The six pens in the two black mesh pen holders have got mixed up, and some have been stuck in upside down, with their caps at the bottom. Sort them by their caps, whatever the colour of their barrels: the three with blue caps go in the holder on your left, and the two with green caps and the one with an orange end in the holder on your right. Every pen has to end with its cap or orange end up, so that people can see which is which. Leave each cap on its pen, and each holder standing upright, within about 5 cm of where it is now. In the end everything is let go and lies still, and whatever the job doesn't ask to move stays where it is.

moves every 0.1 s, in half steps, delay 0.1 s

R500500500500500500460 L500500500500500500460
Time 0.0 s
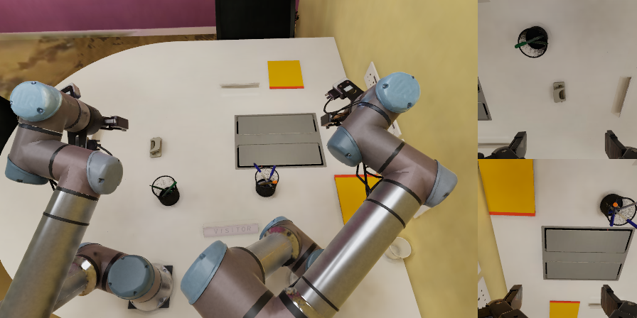C559 R572671383500589547400501499088 L401670381499588548400500499088

R500500500500500500460 L500500500500500500460
R500500500500500500460 L500500500500500500460
hold
R500500500500500500460 L500500500500500500460
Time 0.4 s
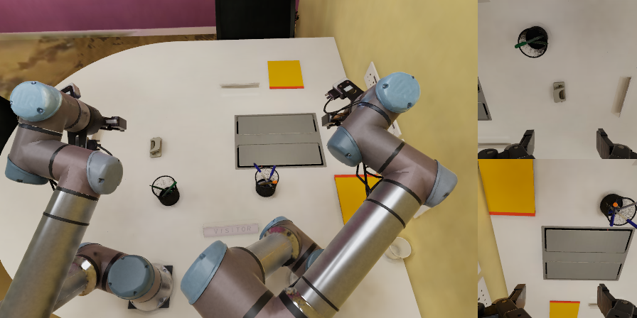C559 R572671383500589547400501499060 L401670381499588548400500499052

R500500500500500500460 L500500500500500500464
R500500500500500500468 L500500500500500500474
R500500500500500500474 L500500500500500500474
R500500500500500500476 L500500500500500500487
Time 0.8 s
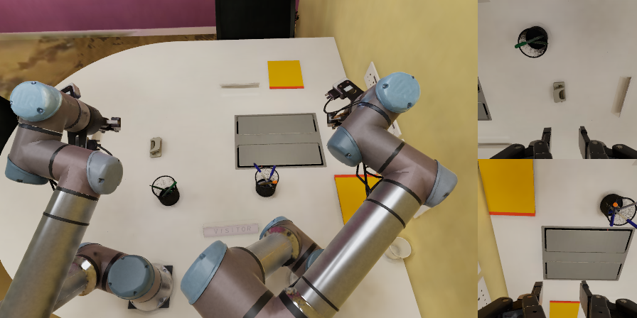C559 R572671383500589547400501499030 L401670381499588548400500499022

R500500500500500500486
hold
hold
hold
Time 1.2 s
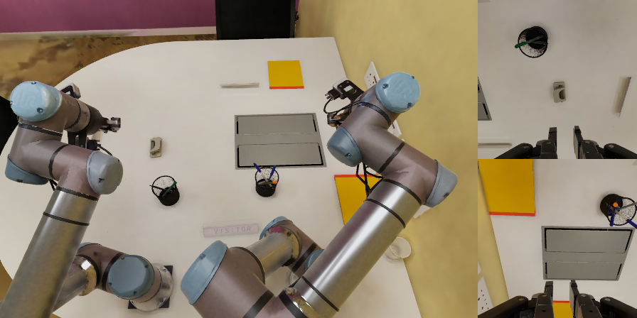C559 R572671383500589547400501499021 L401670381499588548400500499021

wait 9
L490496504
L465486510
L429472521
L391460529
L362452532
L353452529
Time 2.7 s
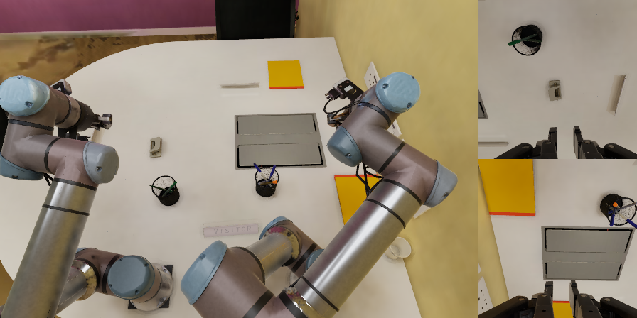C559 R572671383500589547400501499021 L389666384499588547400500499021

L371458522
L405470516
L442482509
L468490505
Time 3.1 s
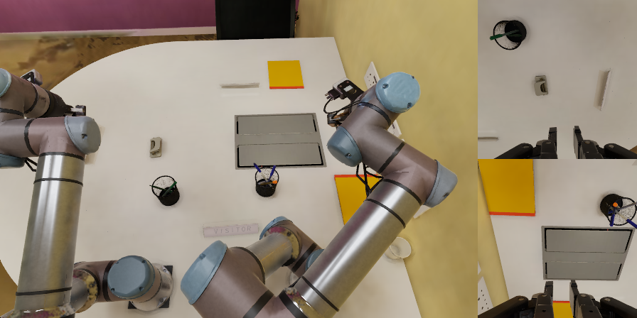C559 R572671383500589547400501499021 L377662386499588548400500499021

L484494503
L492496502
L496498502
hold
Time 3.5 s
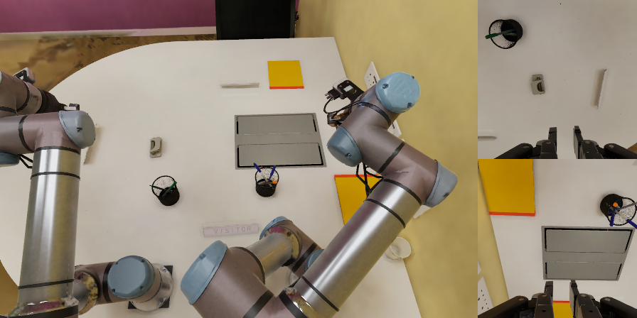C559 R572671383500589547400501499021 L375661386499588548400500499021

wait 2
R498504502
R494514506496504504500
R487532513494508508500
R479554523487512513500
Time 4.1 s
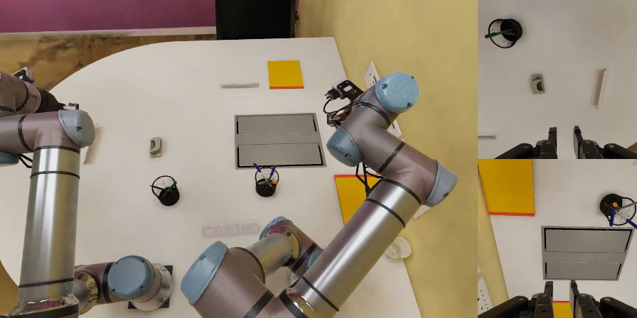C559 R572672383500589546400500500021 L375661386499588548400500499021

R467576531481516519500
R454596538477522521500
R440616541471526523500
R426634543467530523500
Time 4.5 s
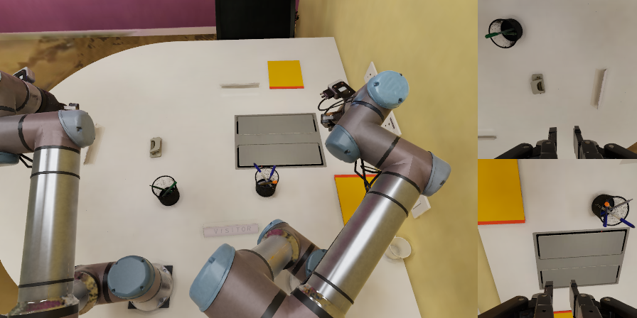C559 R568681387496592539401492507021 L375661386499588548400500499021

R410648540463532520500
R398658533461534516500
R389664525459536512500
R381666515460536506500
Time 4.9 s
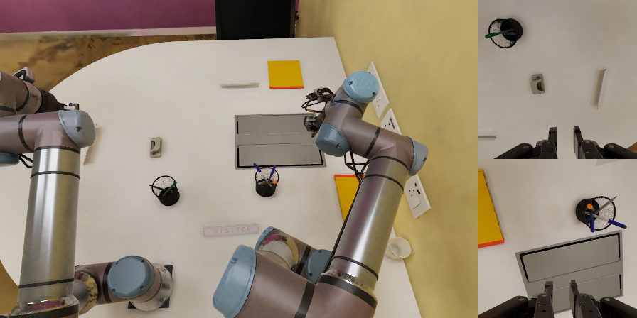C559 R557699392492596525404486522021 L375661386499588548400500499021

R380664505462536500500
R380658493464536496500
R387646485468532493500
R397632479472530491500
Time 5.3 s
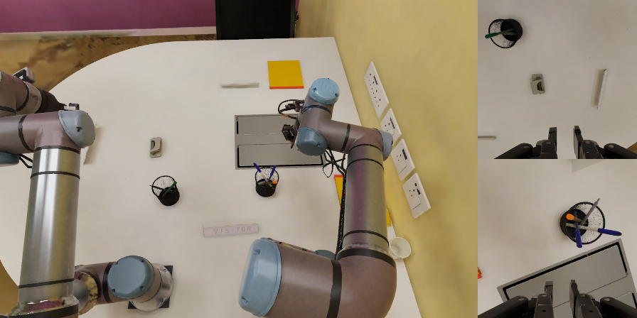C559 R541720392495599509409491540021 L375661386499588548400500499021

R411614476476526491500
R427594477482520491500
R447568480488514491500
R467544486492510494500
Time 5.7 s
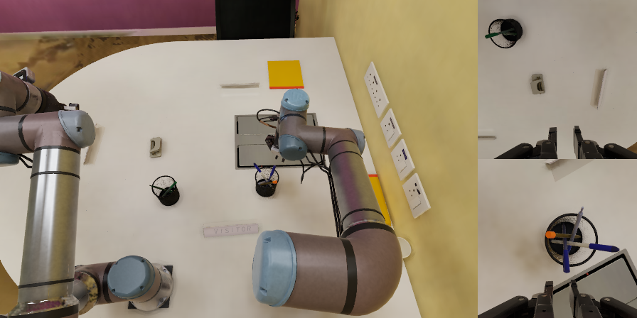C559 R532731390498600502412498548021 L375661386499588548400500499021

R480526491496506496500
R490514496
R496508498
R498504500
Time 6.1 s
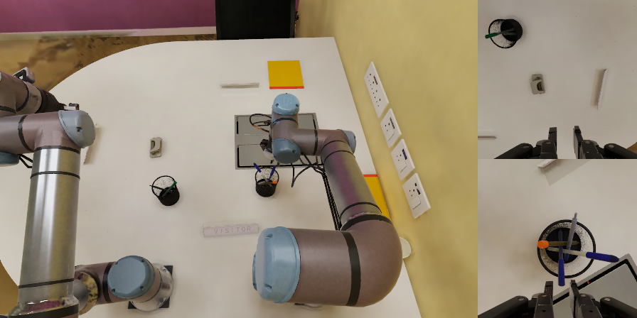C559 R530734389500600500414500550021 L375661386499588548400500499021

hold
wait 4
R498524500
R496566498
R494588496
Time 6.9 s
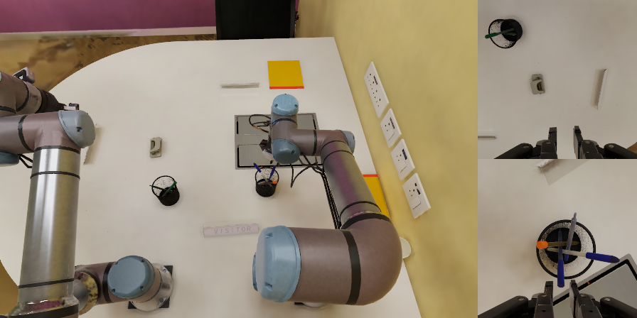C559 R530736389500600500414500551021 L375661386499588548400500499021

R494578496
R496556496
R498532496
R500514498
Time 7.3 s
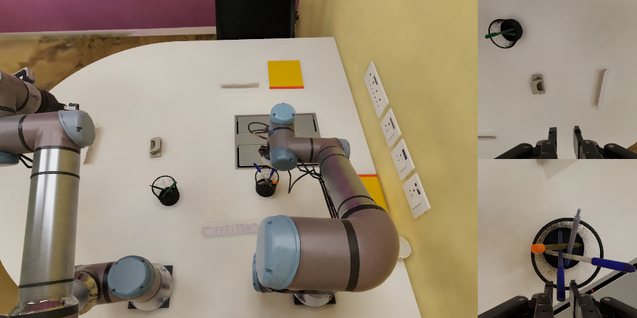C559 R529746388500600500414500551021 L375661386499588548400500499021

R500506500
hold
R500494500
R500494500
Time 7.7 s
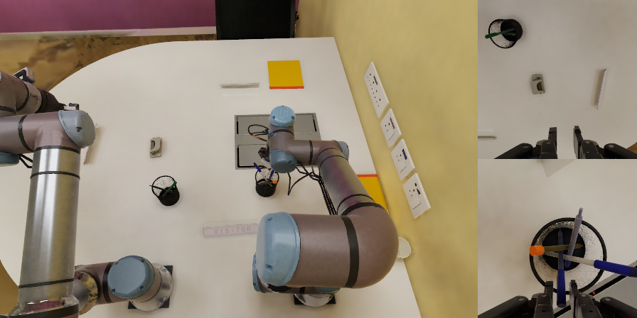C559 R529747388500600500414500551021 L375661386499588548400500499021

R500494500
R500494500498500500479
R500494500498500500479
R500494500498500500479
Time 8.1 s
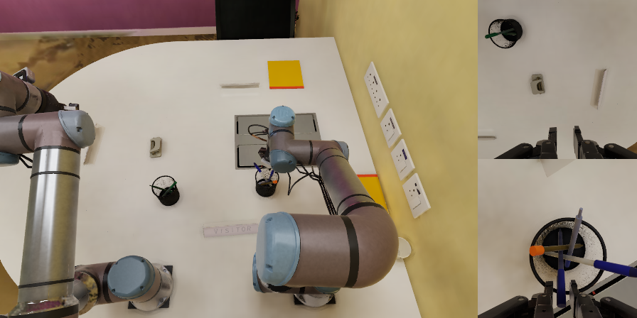C559 R529747388500600500414500551021 L375661386499588548400500499021

R500494500
R498494500500500502485
R500488498500500502491
R500488498500500502491
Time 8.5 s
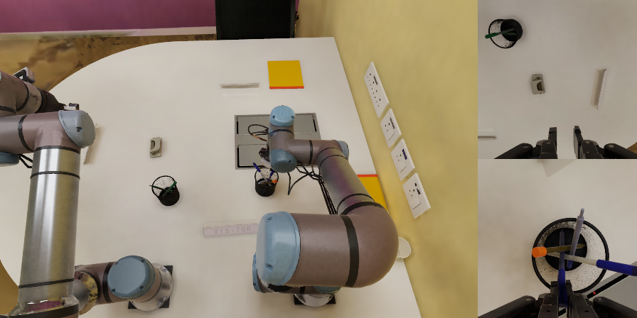C559 R529747388500600500414500551009 L375661386499588548400500499021

R500488498500500500491
R500490500
R500490500
R500490502
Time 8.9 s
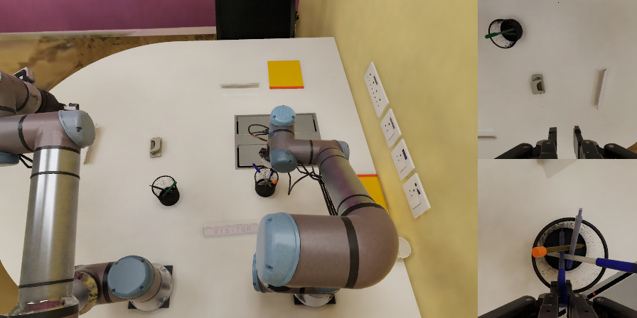C559 R529746388500600500414500551009 L375661386499588548400500499021

R502490502
R504480506
R506470510
R519440531
R530414549
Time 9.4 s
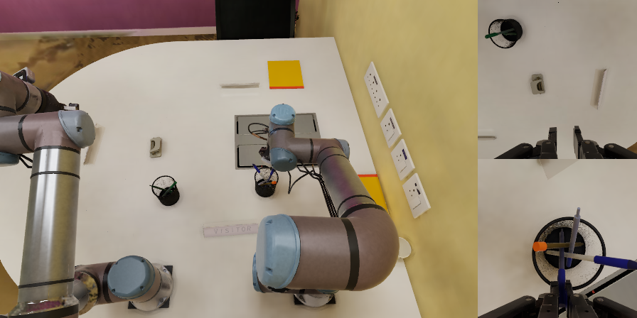C559 R529743388500600500414500551009 L375661386499588548400500499021

R541390568
R546374578
R550368582
R550364584
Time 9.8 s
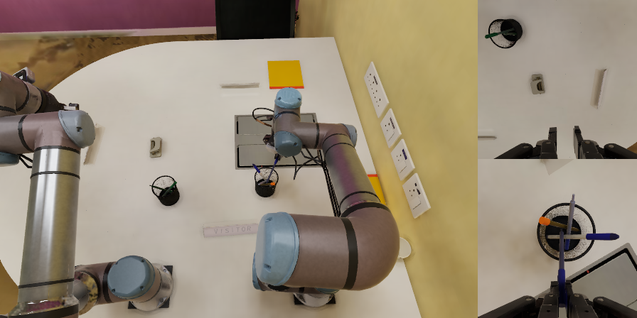C559 R534730397500600500414500551009 L375661386499588548400500499021

R552364584
R552362586
R541396564
R528430543
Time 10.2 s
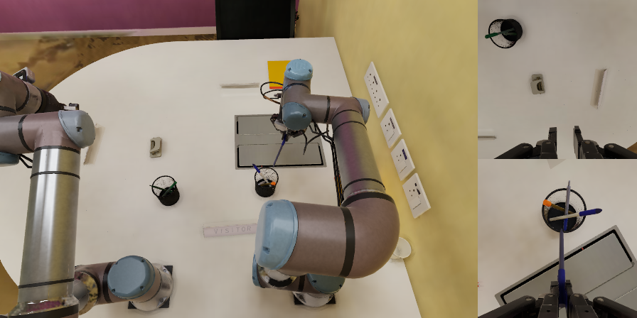C559 R540713407500600500414500551009 L375661386499588548400500499021

R517462525
R509482512
R504494506
R502498504
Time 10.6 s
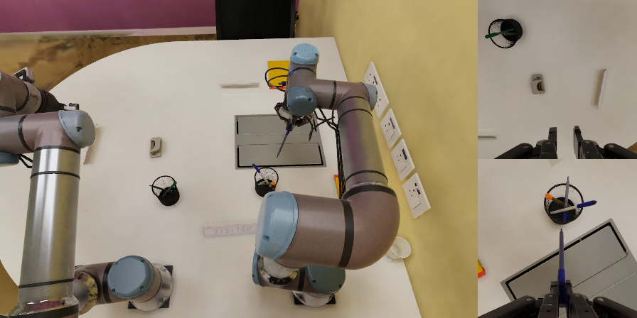C559 R542708410500600500414500551009 L375661386499588548400500499021

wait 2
R498504498
R498504498
R498504498
R498504498
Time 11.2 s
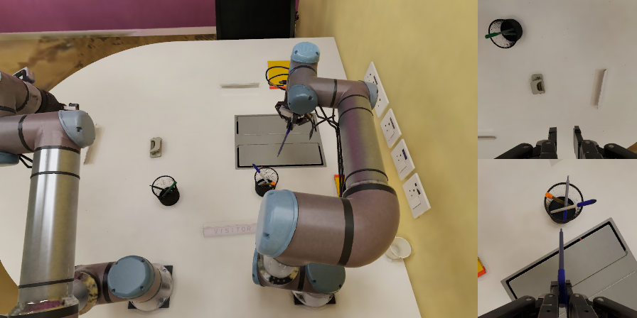C559 R542708410500600500414500551009 L375661386499588548400500499021

hold
hold
hold
hold
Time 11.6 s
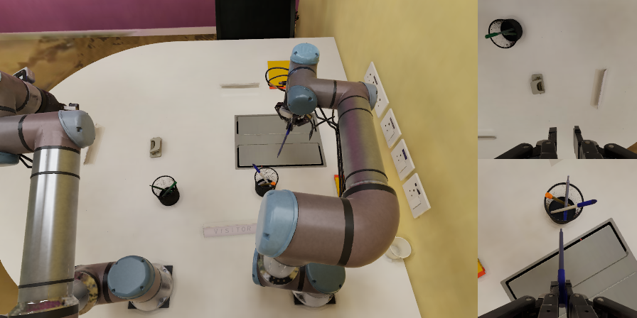C559 R542709410500600500414500551009 L375661386499588548400500499021

hold
R494498502
R476496505500502500491
R447494512500506498491
R411494516500508494491
R373494520500512492491
R337494519501514488491
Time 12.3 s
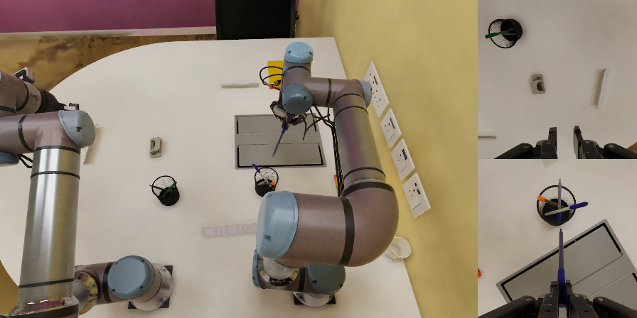C559 R532708412502600500415502553009 L375661386499588548400500499021

R301494513503516488491
R272494504505518486491
R246494488509520486491
R300496485507516488491
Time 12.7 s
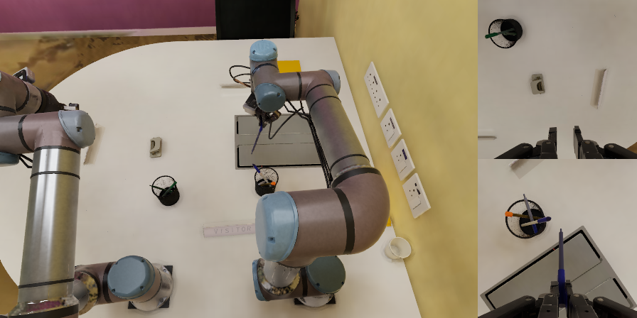C559 R510707413507600501419505558009 L375661386499588548400500499021

R289498470508516490491
R278498456510518490491
R257500437512518491491
R306502445510514492491
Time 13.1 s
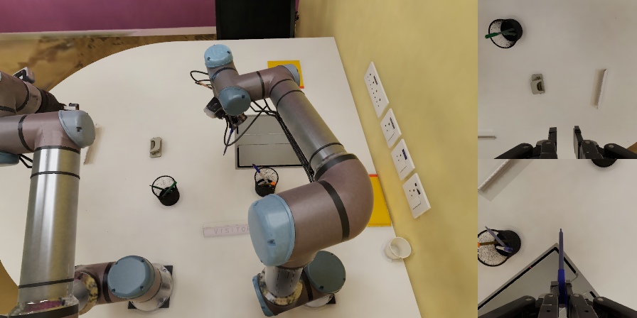C559 R484707409511599504424506564009 L375661386499588548400500499021

R303502431512514495491
R307504421514514495491
R308504411514514497491
R318504408514514497491
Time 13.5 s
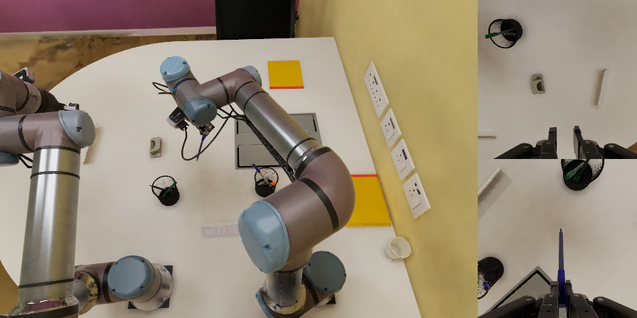C559 R460707400514599509428504569009 L375661386499588548400500499021

R344506413512512499491
R383504431510508498491
R424504454506506500491
R457504474
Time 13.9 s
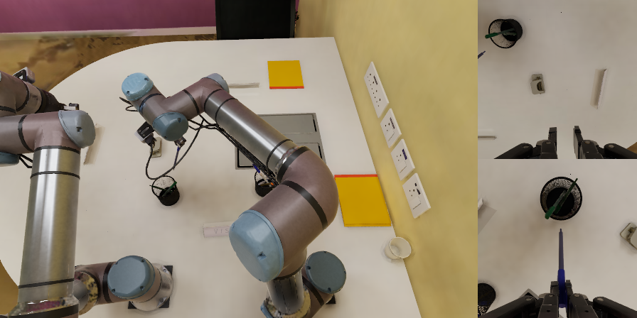C559 R442707390515598513431501572009 L375661386499588548400500499021

R479502487
R490502496
R496502500
hold
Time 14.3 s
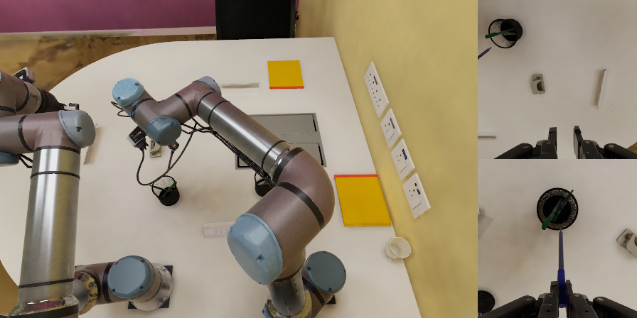C559 R439707389515598514432500573009 L375661386499588548400500499021

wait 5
R480542495
R441634477
R408726450
R418708450
R426702445
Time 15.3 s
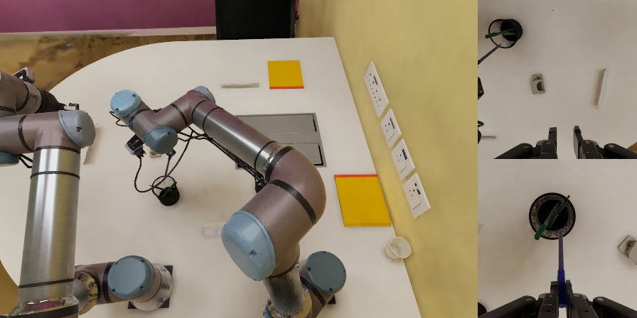C559 R432724386515598514432500573009 L375661386499588548400500499021

R454638458
R473588471
R487550481
R494526490
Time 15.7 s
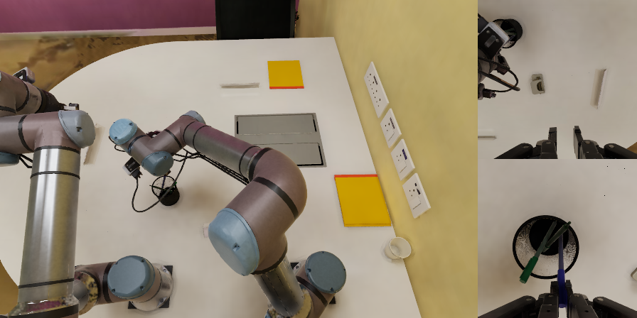C559 R426740382515598514432500573009 L375661386499588548400500499021

R498510494
hold
R502494500
R502492502
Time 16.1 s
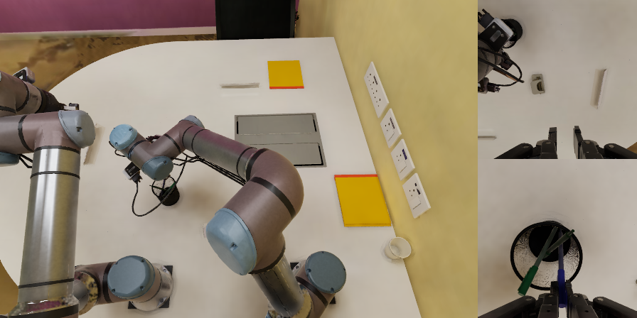C559 R426742381515598514432500573009 L375661386499588548400500499021

R502492502
R502492504
R500490504
R500492504
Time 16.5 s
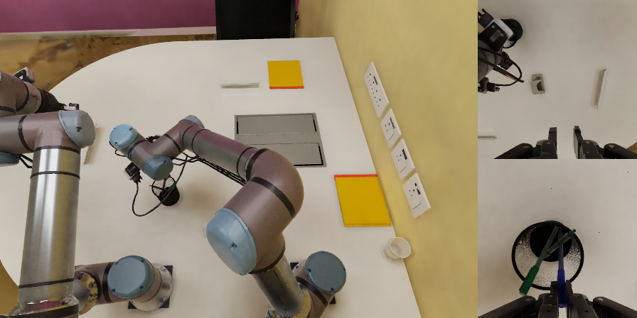C559 R426742381515598513432501573009 L375661386499588548400500499021

R500496502
hold
hold
R500502500500500500514
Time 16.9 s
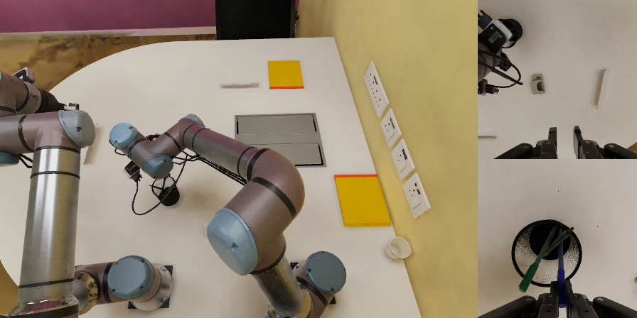C559 R426741381515598514432500573009 L375661386499588548400500499021

R500502500500500500512
R500502500500500500512
R500502498500500500512
R500502498500500500511
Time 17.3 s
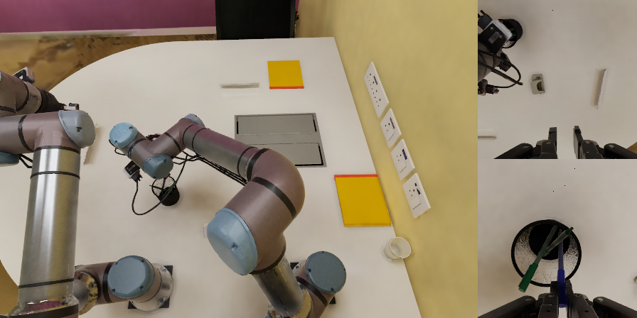C559 R426741381515598514432500573022 L375661386499588548400500499021

hold
hold
hold
hold
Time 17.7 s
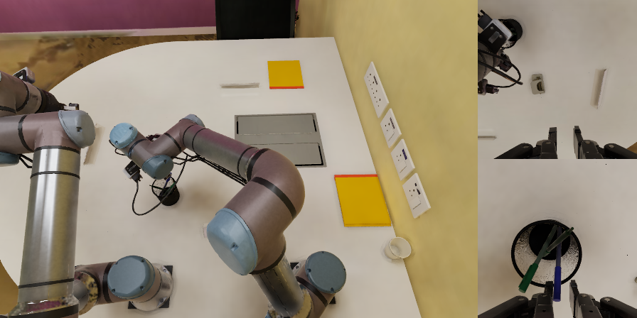C559 R426741381515598514432500573021 L375661386499588548400500499021

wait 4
R500464502
R500430502
R500430502
R500444502
R500466500
R500482500
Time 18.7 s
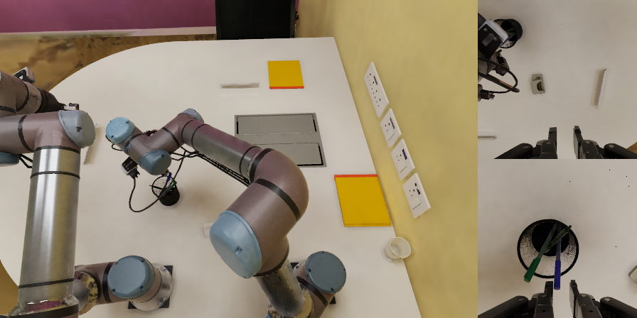C559 R426734381515598514432500573021 L375661386499588548400500499021

R500490502
R500494502
hold
hold
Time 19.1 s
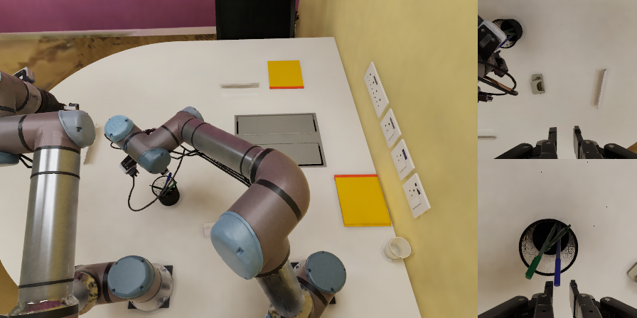C559 R426732381515598514432500573021 L375661386499588548400500499021

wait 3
R504504496498506502500
R513512487496524510500
R525520475491546518500
R538530462489570526500
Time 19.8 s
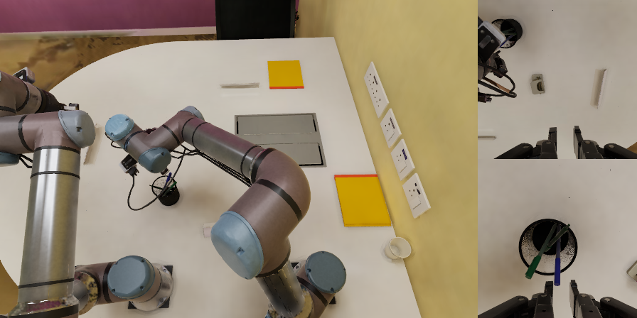C559 R427733380512599511438499579021 L375661386499588548400500499021

R544534452485584529500
R542534450483586529500
R536528458485574523500
R523518469489552516500
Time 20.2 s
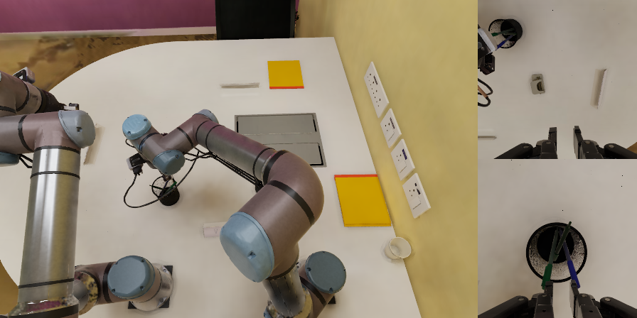C559 R432737375503600502468499595021 L375661386499588548400500499021

R515512481494532510500
R509506488496516504500
R504504494498508502500
R502504496
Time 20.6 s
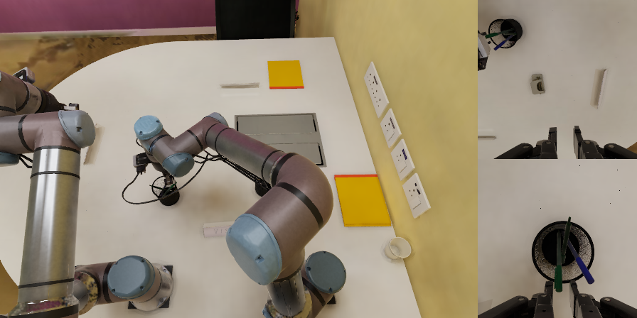C559 R433738373500600500477500597021 L375661386499588548400500499021

hold
hold
hold
hold
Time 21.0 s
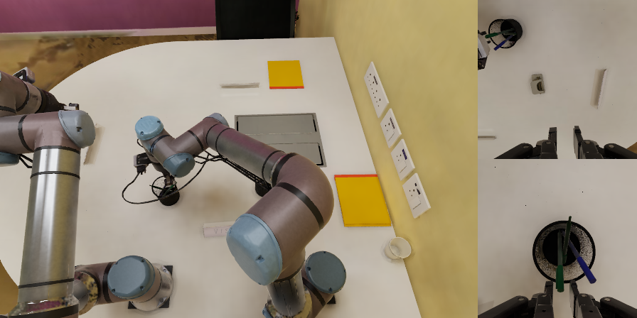C559 R434738373500600500478500598021 L375661386499588548400500499021

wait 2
R500516500
R500548500
R500564500
R500560500
R500544500
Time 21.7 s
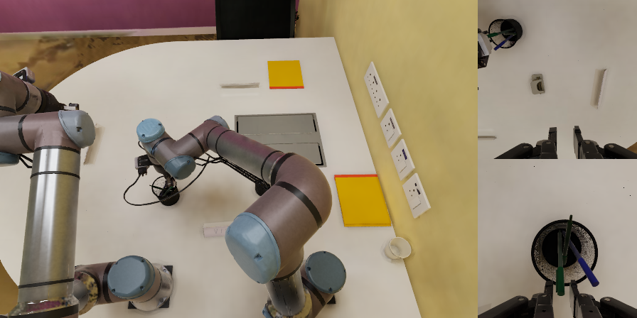C559 R434743373500600500478500598021 L375661386499588548400500499021

R500526498
R500514498
R500508498
hold
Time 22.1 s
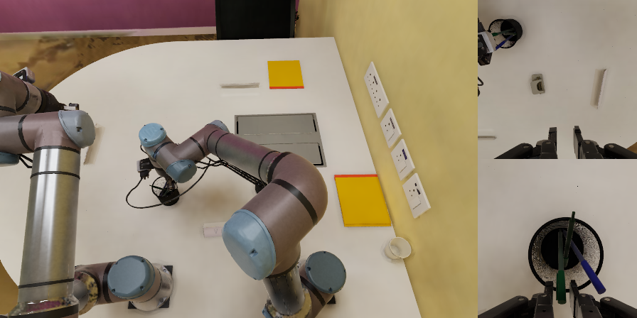C559 R434746373500600500478500598021 L375661386499588548400500499021

hold
R500496500
R500496502
R500496502
R500494502
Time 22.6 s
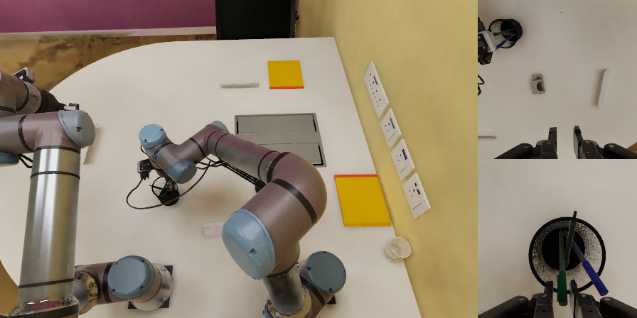C559 R434747372500600500478500598021 L375661386499588548400500499021

R500496502
hold
hold
hold
R500498500500500500479
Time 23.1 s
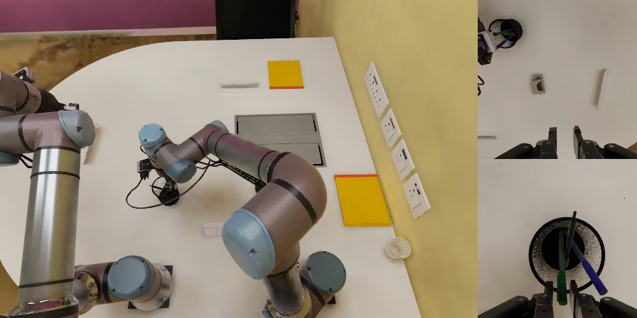C559 R434746372500600500478500598021 L375661386499588548400500499021

R500498500500500500479
R500500500500500500479
hold
R500500500500500500485
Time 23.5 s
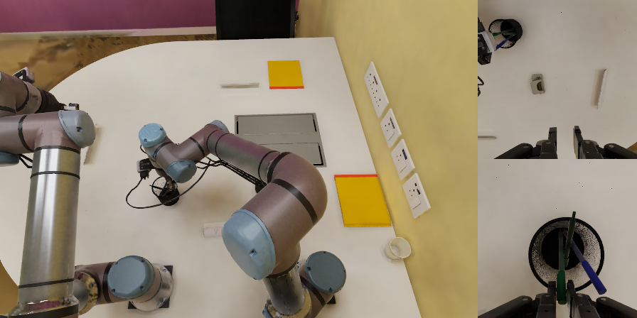C559 R434746373500600500478500598010 L375661386499588548400500499021

R500500500500500500490
R500500500500500500490
R500500500500500500490
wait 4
R506490500
R510478502
R534446508
R555416513
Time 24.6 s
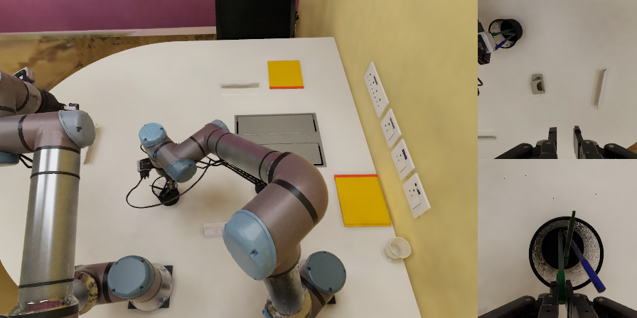C559 R435745373500600500478500598010 L375661386499588548400500499021

R575390517
R587374520
R595366520
R597362520
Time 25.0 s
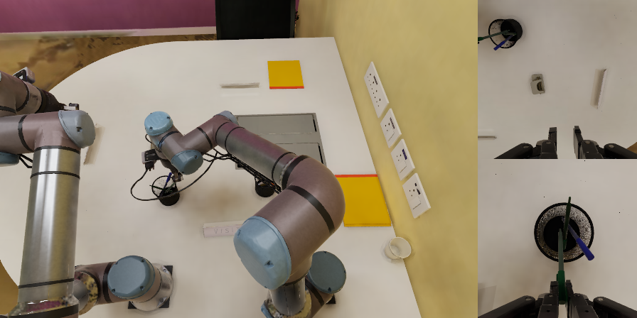C559 R444731375500600500478500598010 L375661386499588548400500499021

R599362521
R599360521
R575394515
R552428510
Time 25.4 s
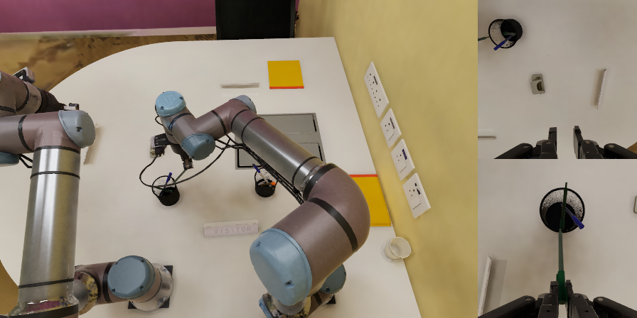C559 R455715378500600500478500598010 L375661386499588548400500499021

R530460505
R514480503
R506492500
hold
